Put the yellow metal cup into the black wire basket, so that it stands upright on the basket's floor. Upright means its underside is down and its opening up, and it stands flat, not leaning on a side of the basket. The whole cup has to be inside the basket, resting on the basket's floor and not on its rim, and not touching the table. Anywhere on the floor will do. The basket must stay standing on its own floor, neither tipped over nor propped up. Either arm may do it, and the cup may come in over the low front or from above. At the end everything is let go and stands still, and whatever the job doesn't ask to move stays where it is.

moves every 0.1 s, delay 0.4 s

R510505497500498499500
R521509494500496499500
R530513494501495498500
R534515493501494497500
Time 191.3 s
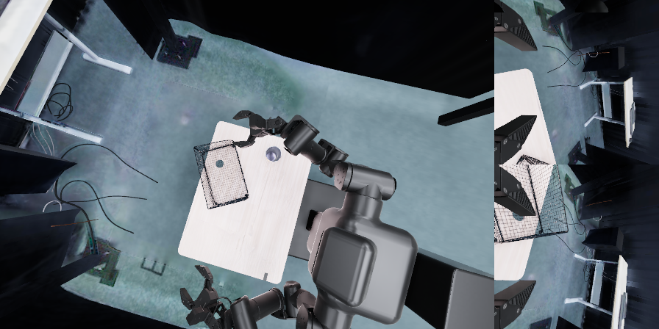C584 R481732310417556502501499600108e598728271 L434737150430556544553500585108e552734126

R533514493500493497500
R533514494501492496500e540487504
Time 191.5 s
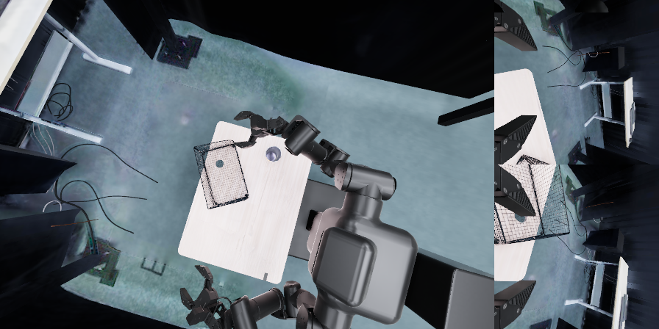C584 R483733309417556500499499600108e601728271 L434737150430556544553500585108e552734126

R534514494501492496500e541484507
R534514496502492496500
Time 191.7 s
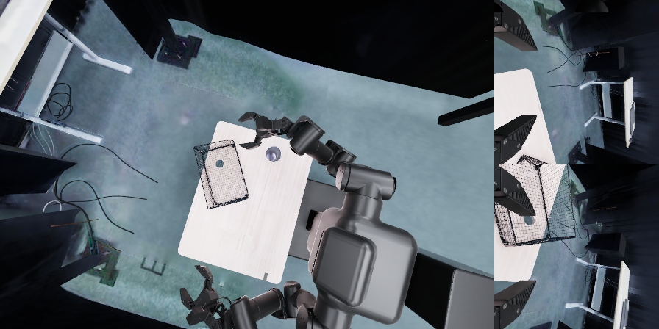C584 R489736308418557497495498600108e607728270 L434737150430556544553500585108e552734126

R534514495501491496500
R535515494501490495500
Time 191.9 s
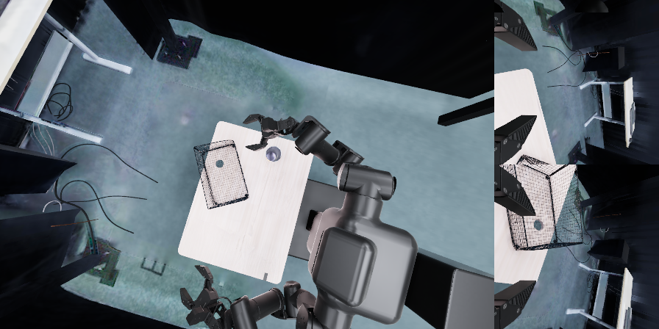C584 R496739305419558491489499599108e615726269 L434737150430556544553500585108e552734126

R534515495501491495500
R534515494501491496500
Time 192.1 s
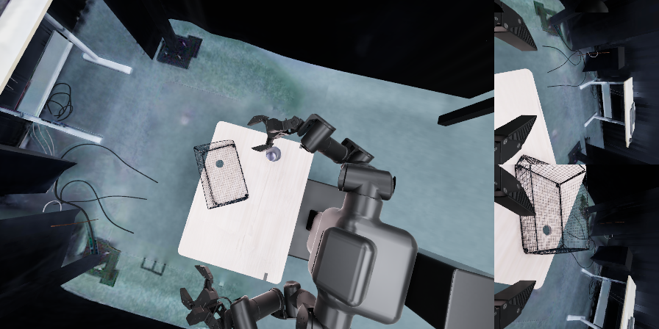C584 R502741304421560487482498598108e623723270 L434737150430556544553500585108e552734126

R535515494501491496500e530477502
R534515495501491495500e528476504
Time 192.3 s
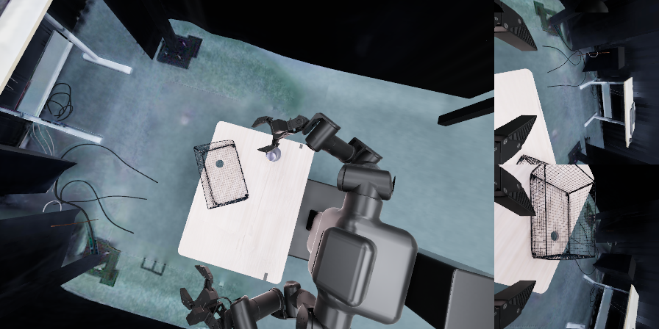C584 R509743302424562482475498597108e629720270 L434737150430556544553500585108e552734126

R534516495501491495500
R532515493501492496500
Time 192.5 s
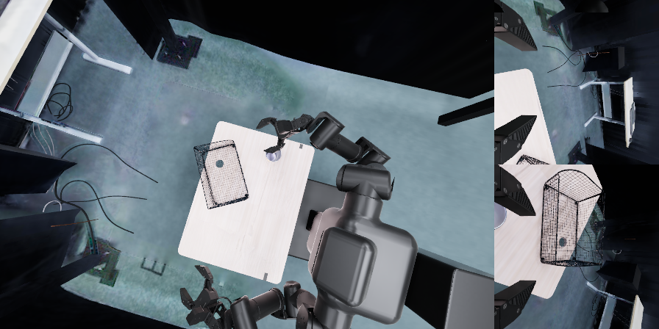C584 R515746301427565477468498595108e635716270 L434737150430556544553500585108e552734126

R529515494500494497500
R520510496500496498500
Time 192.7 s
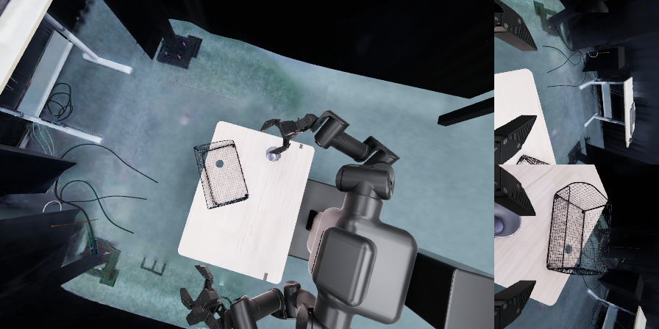C584 R522749299430566472461498592108e640712270 L434737150430556544553500585108e552734126

R515510496500497498500e511486503
R512510495500497498500e511486504
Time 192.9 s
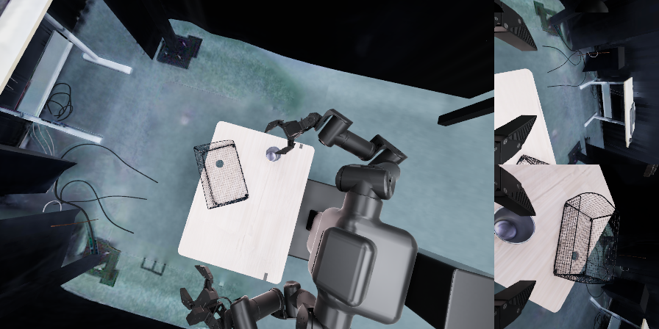C584 R529752297435569468454498589108e645708269 L434737150430556544553500585108e552734126

R512512495500498498500
R509509495500498499500
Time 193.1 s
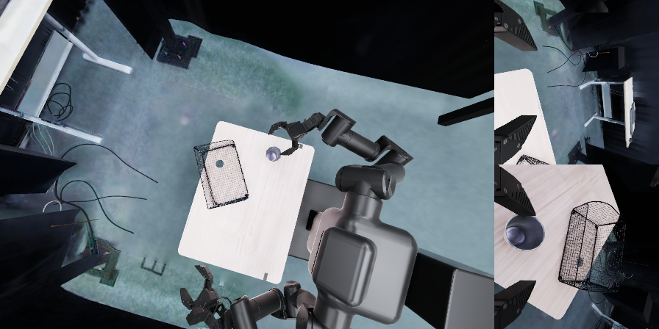C584 R533754296437570466451499587108e647706269 L434737150430556544553500585108e552734126

R507507496
R506506497500499499500
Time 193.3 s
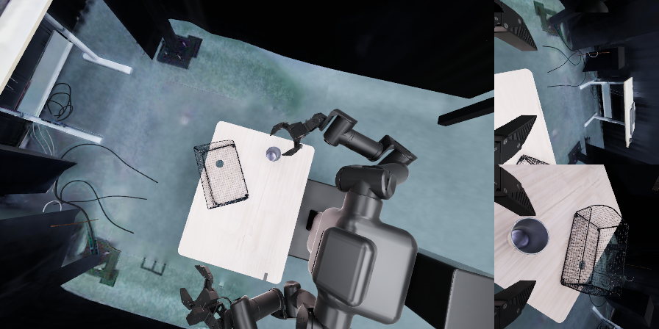C584 R536756295438570465450499586108e649704269 L434737150430556544553500585108e552734126

R506506497500498499500e505491505
R506506497e506490506
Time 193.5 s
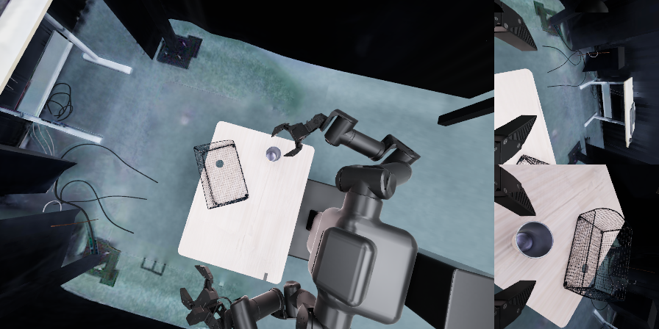C584 R538758294440571464448500586108e651702269 L434737150430556544553500585108e552734126

R506506497
R504504497
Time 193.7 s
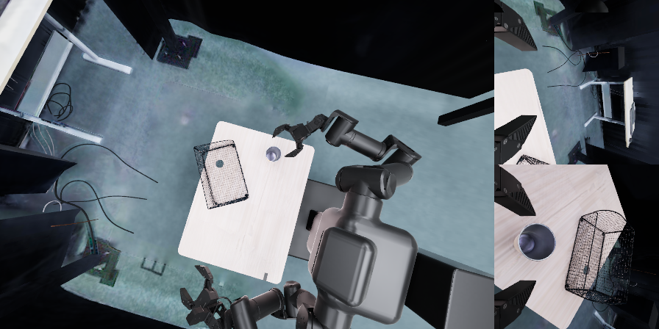C584 R539759294440571463448500585108e651701269 L434737150430556544553500585108e552734126

R502502499
hold
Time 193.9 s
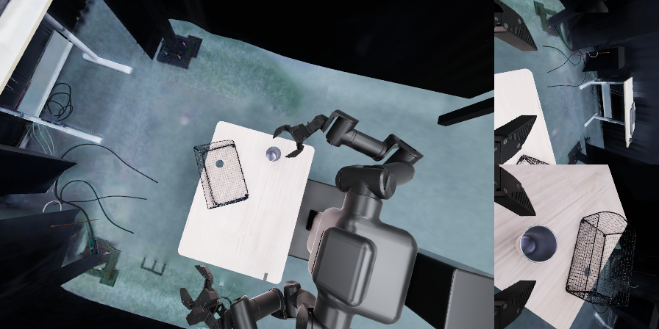C584 R540760293441572463446500584108e652700269 L434737150430556544553500585108e552734126

hold
hold
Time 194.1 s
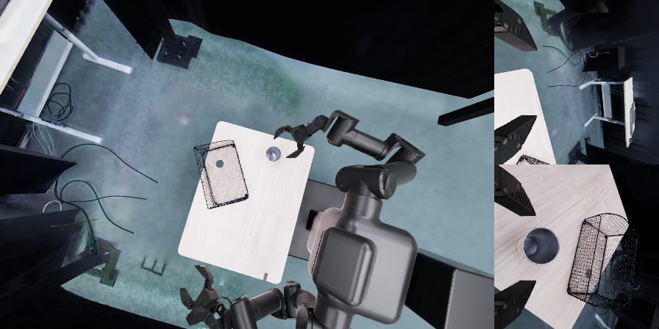C584 R541761292441572462446500584108e653699269 L434737150430556544553500585108e552734126

hold
R495506496
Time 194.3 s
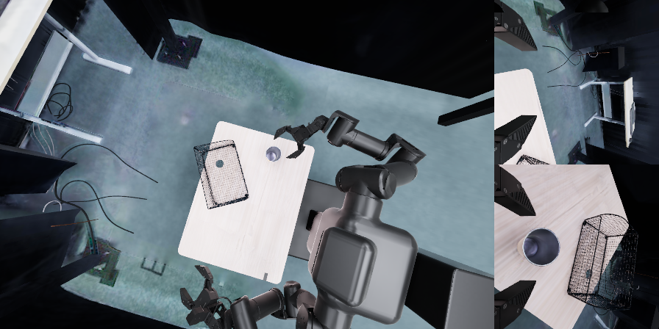C584 R541761292441572462446500584108e653699269 L434737150430556544553500585108e552734126

R490512492
R485517488
R482520487
R484517488
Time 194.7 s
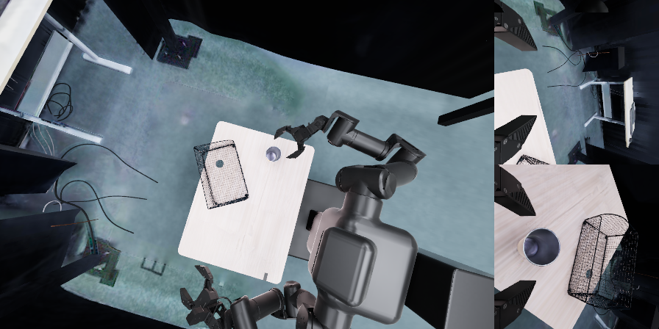C584 R541762292441572463446500584108e653699269 L434737150430556544553500585108e552734126

R487513490e492506508
R491509494e494504508
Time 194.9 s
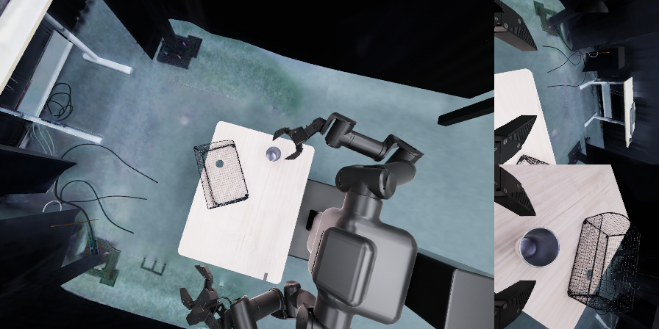C584 R539765290441572463446500584108e652700269 L434737150430556544553500585108e552734126

R494507495
R496503498500499500465
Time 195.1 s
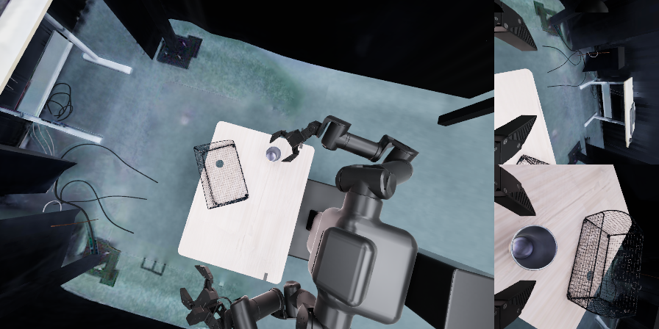C584 R535769288441572463446500584108e650702270 L434737150430556544553500585108e552734126

R498501500500499500465
R499500501500499500469
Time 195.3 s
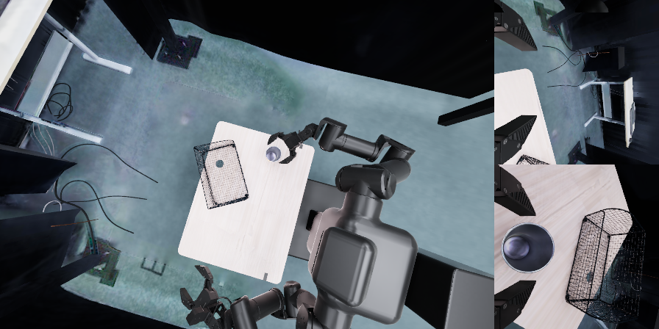C584 R533771286441572463446500584108e649703271 L434737150430556544553500585108e552734126

R500500500500500500482
R500500500500500500490
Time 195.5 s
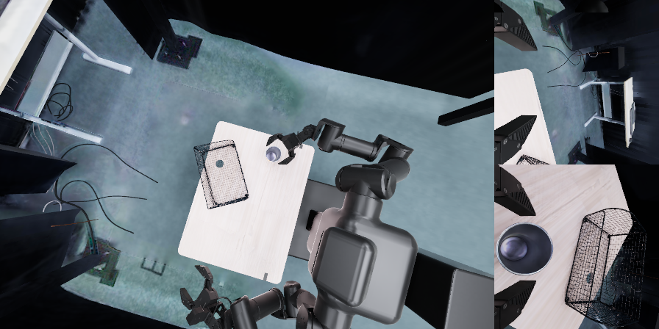C584 R532772285441572462446500584106e648704272 L434737150430556544553500585108e552734126

R500499500500500500490
R500499500500500500490
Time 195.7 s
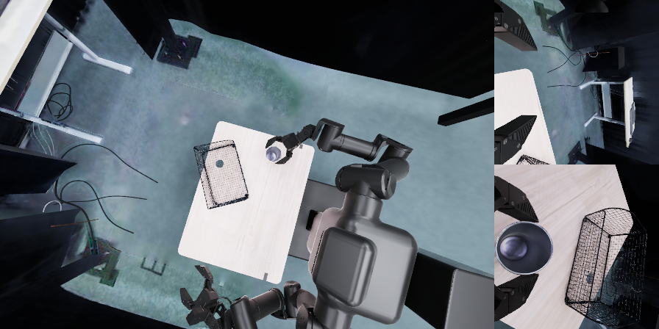C584 R532773286441572462446500584087e648704272 L434737150430556544553500585108e552734126

R500492500
R500484500
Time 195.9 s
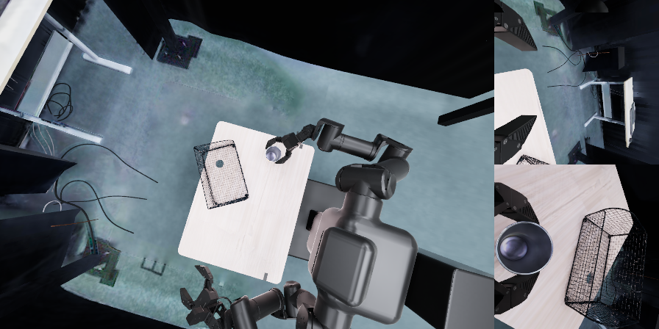C584 R532773286442572462446500584084e648704272 L434737150430556544553500585108e552734126

R499475500
R499471500
R499481501
R500493501
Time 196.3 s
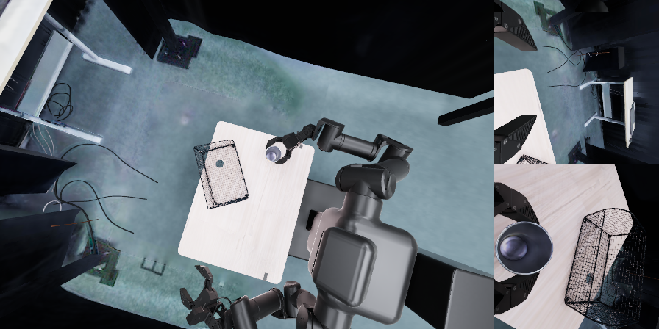C584 R532771286442572462446500584084e648704272 L434737150430556544553500585108e552734126

hold
hold
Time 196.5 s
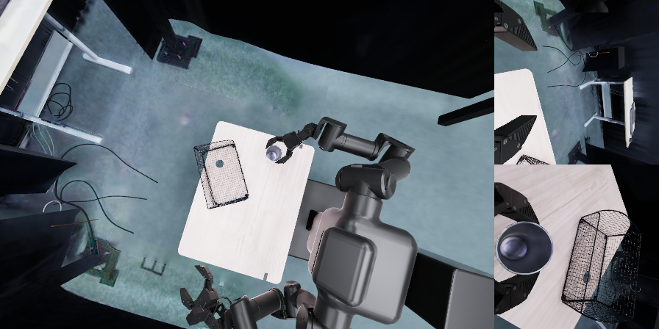C584 R532766286442572462446501584084e649703273 L434737150430556544553500585108e552734126

hold
hold
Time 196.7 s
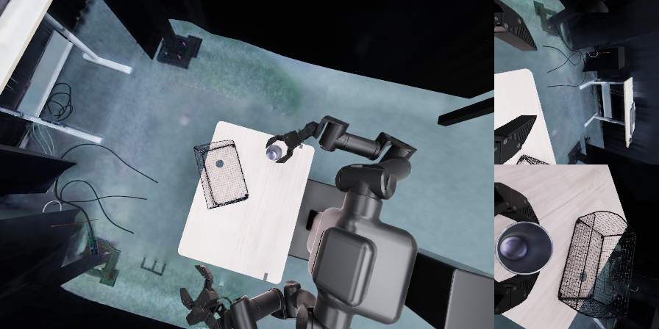C584 R532763286441572462446500584084e649702273 L434737150430556544553500585108e552734126

R489490499
R478481498
R464470496500498502490
R457466495500498502490
R454464495500498503490
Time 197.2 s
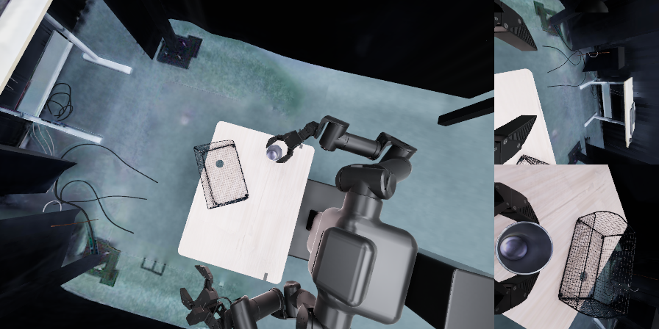C584 R531762286442572462447501585084e648703274 L434737150430556544553500585108e552734126

R453463494499497504490
R453465493499498504490
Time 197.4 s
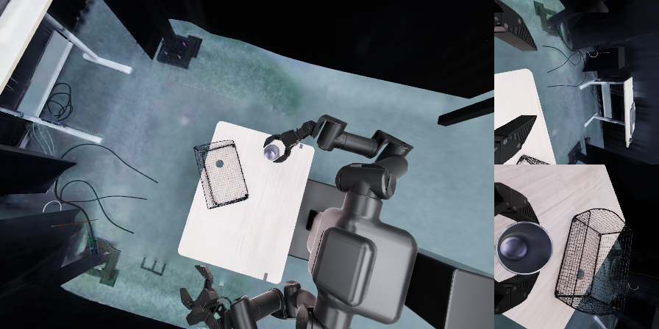C584 R525757285442572462446502584084e644705278 L434737150430556544553500585108e552734126

R453465492500498503490
R458471490500498503490
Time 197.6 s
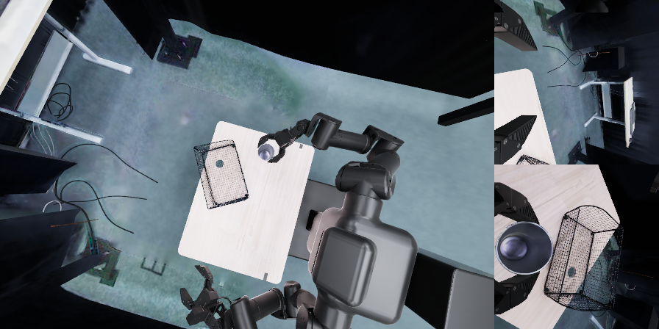C584 R519752285442571461446502584084e639707283 L434737150430556544553500585108e552734126

R463476490501498503490
R468481490
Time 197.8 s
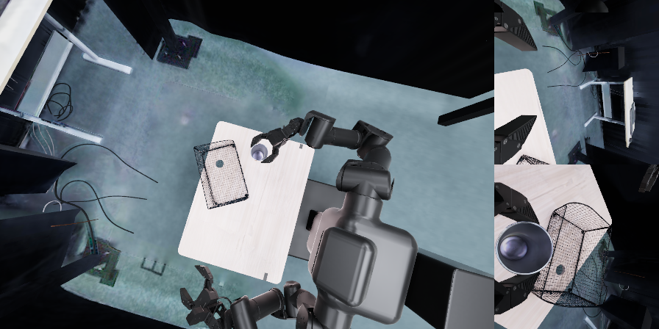C584 R510745283441570459444502583084e630710289 L434737150430556544553500585108e552734126

R469486485500498501490
R469490481
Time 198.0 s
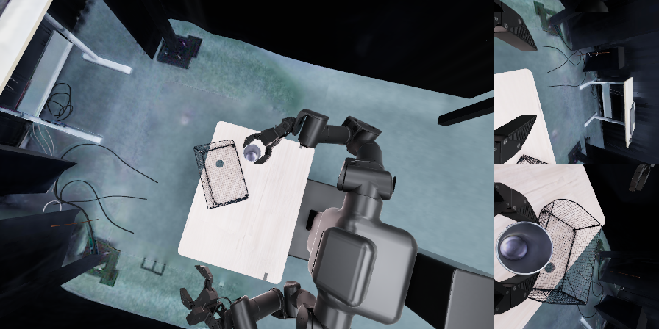C584 R501739281441569458443501582084e620712294 L434737150430556544553500585108e552734126

R471493479
R472499477501498501490
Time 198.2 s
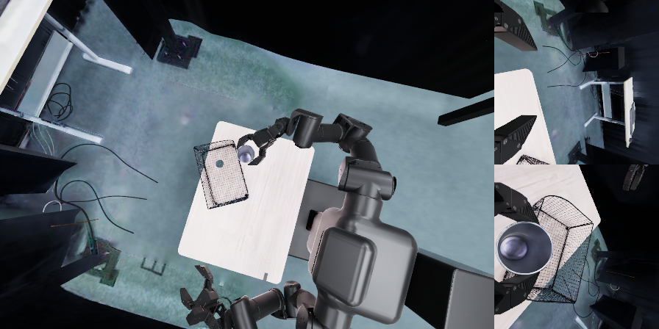C584 R493734279440568458443501582084e610712298 L434737150430556544553500585108e552734126

R473505474
R475508474
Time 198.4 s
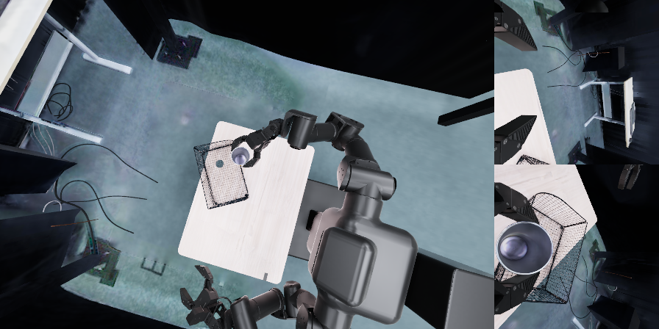C584 R488733276441568457442501581084e604713299 L434737150430556544553500585108e552734126

R477515477500499499490
R479522480
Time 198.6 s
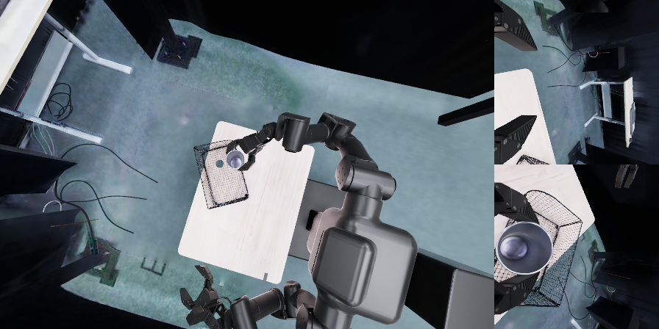C584 R483732272441568457441500581084e597713300 L434737150430556544553500585108e552734126

R481524481501499499490
R487528485501499498490
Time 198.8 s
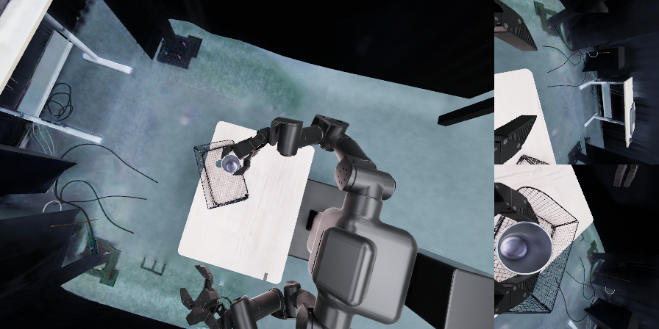C584 R476734265441568456441500580084e591715298 L434737150430556544553500585108e552734126

R490532490502500498490
R492535493502500498490
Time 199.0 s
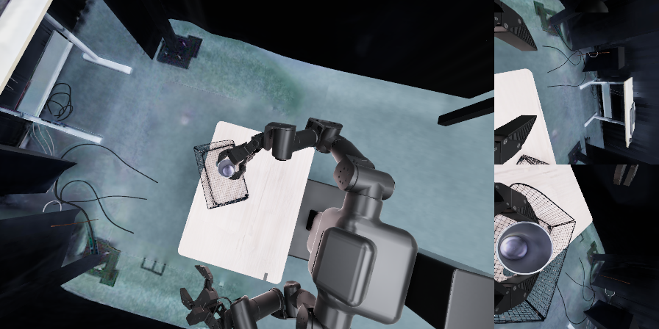C584 R473737262442568456440500580084e587716297 L434737150430556544553500585108e552734126

R496536494
R499535498501500498490
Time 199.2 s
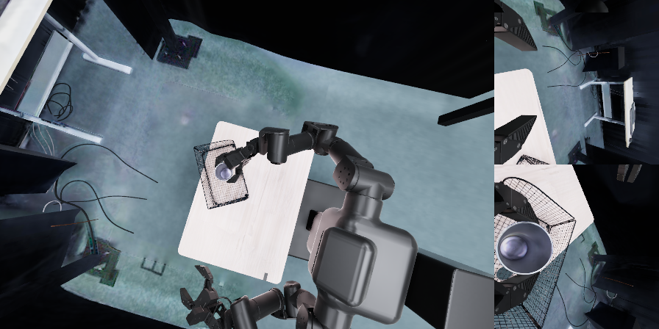C584 R470742259443569456440500580084e585717295 L434737150430556544553500585108e552734126

R501531499
R500523499
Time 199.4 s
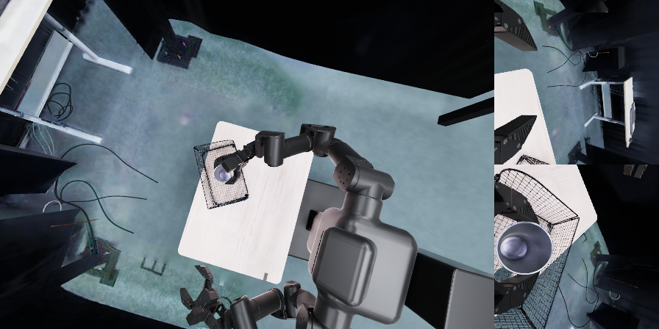C584 R468748257443570457440500580084e584718293 L434737150430556544553500585108e552734126

R500515500
R500512500
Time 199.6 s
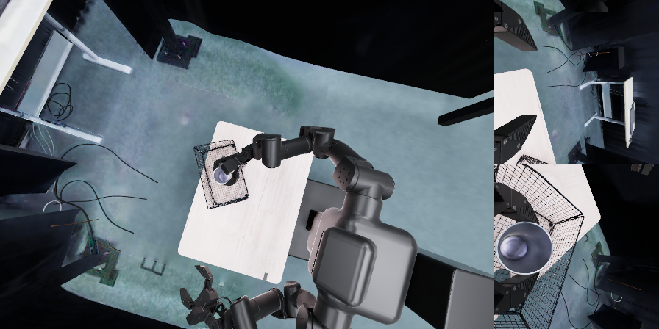C584 R467755256444571457439500579084e585719292 L434737150430556544553500585108e552734126

R499511500
R501513500
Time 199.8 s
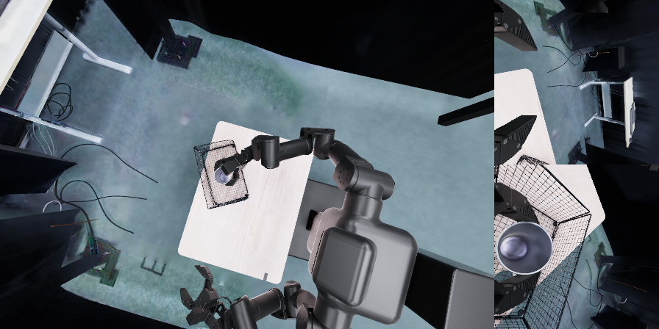C584 R467762256445572458439500579084e586720290 L434737150430556544553500585108e552734126

R500511501
R500509501
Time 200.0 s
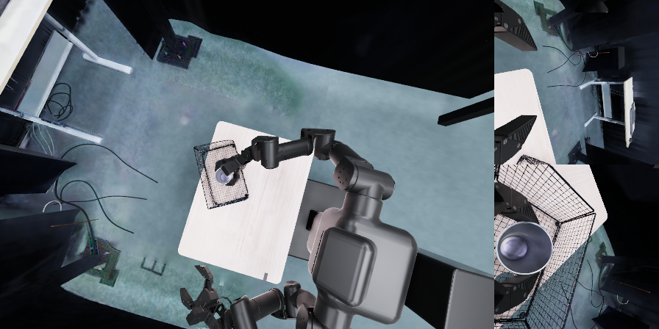C584 R467763256445572458439500579084e587720290 L434737150430556544553500585108e552734126

R500507500
R500508500
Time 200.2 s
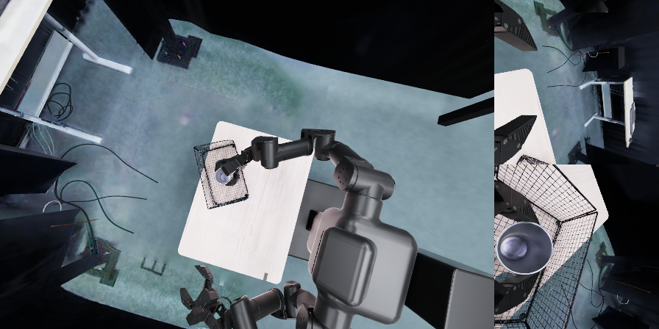C584 R467765256445572458439500579084e587720290 L434737150430556544553500585108e552734126

R500509500
R500507501
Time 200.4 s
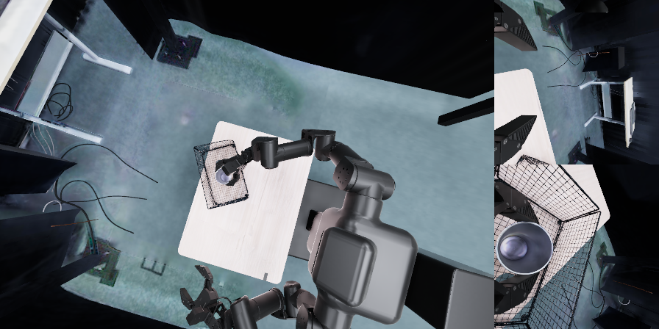C584 R467767256445572458439500580084e587721289 L434737150430556544553500585108e552734126

R500503500
hold
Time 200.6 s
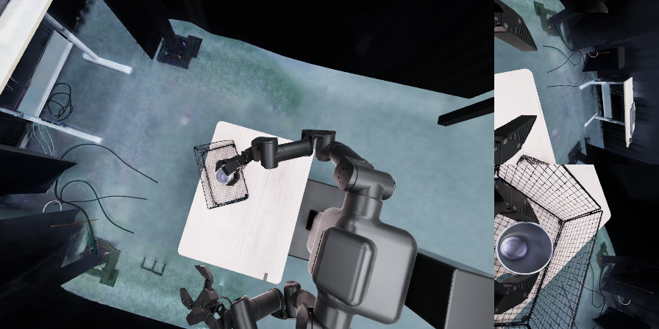C584 R467768256445572458439500579084e588721289 L434737150430556544553500585108e552734126

hold
hold
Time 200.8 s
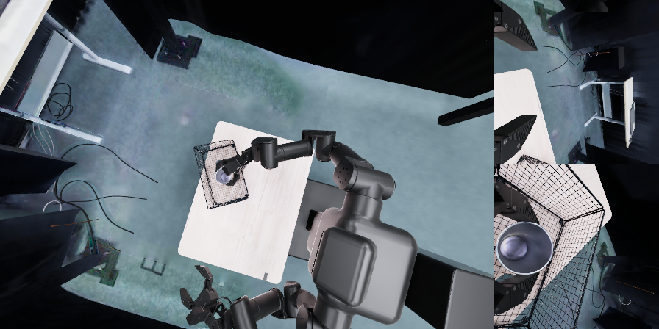C584 R467770256445572458439500580084e588721289 L434737150430556544553500585108e552734126

R499501500500500500525
R499501500500500500525
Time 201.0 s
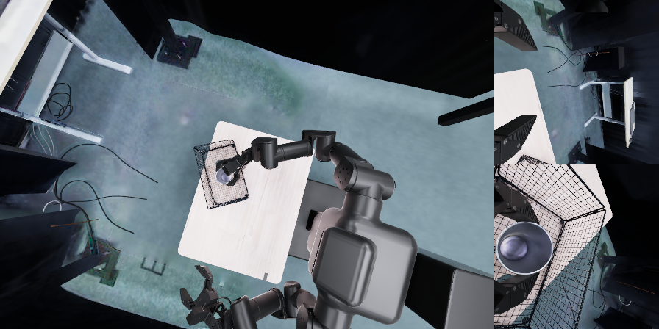C584 R467770256445572458439500580084e588721289 L434737150430556544553500585108e552734126

R500500500500500500522
R500500500500500500511
hold
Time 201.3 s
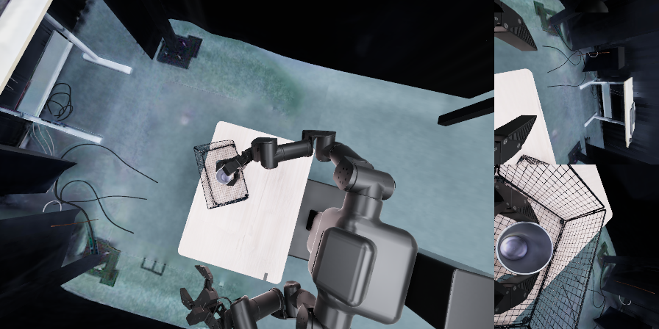C584 R467770256445572458439500580085e588721289 L434737150430556544553500585108e552734126

hold
hold
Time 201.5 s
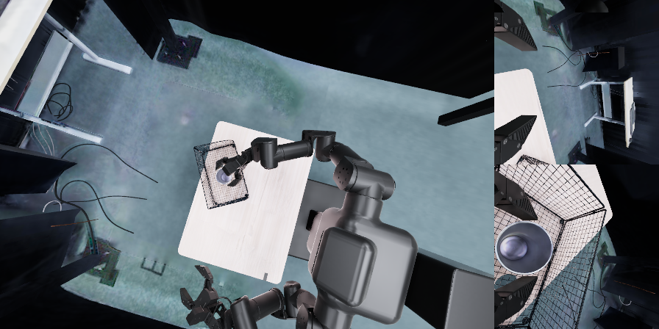C584 R467770256445572458439500580102e588721288 L434737150430556544553500585108e552734126

hold
R506490505
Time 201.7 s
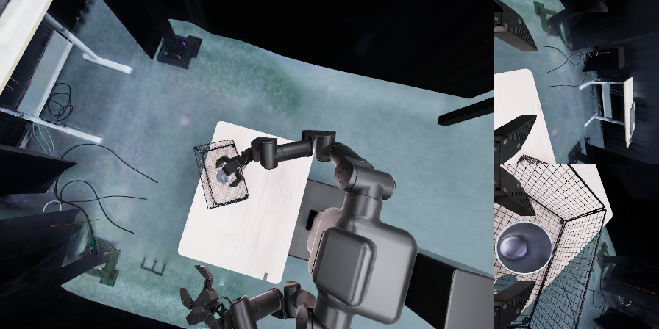C584 R467770256445572458439500580108e588721288 L434737150430556544553500585108e552734126

R512480510
R517464515
R520455516
R517447516
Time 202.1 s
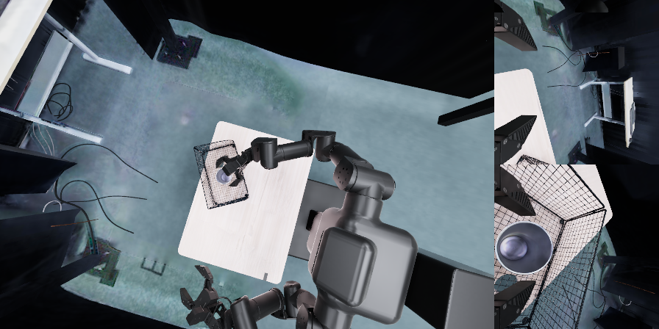C584 R468769256445572458439501580108e589721289 L434737150430556544553500585108e552734126

R515446514
R507466508
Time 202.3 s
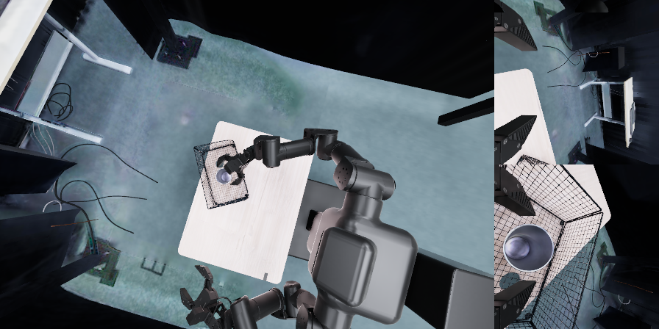C584 R472763259445572457439501580108e591719292 L434737150430556544553500585108e552734126

R501487504
hold
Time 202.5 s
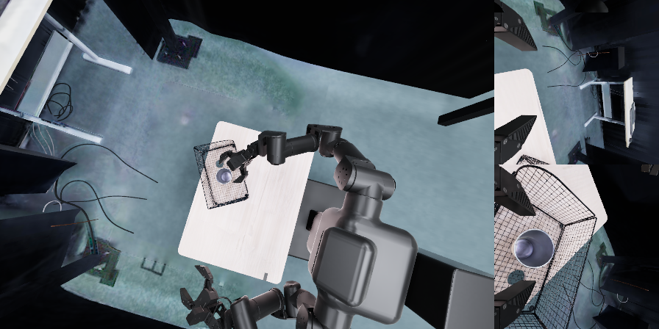C584 R475755261445572457439501580108e592718294 L434737150430556544553500585108e552734126

hold
hold
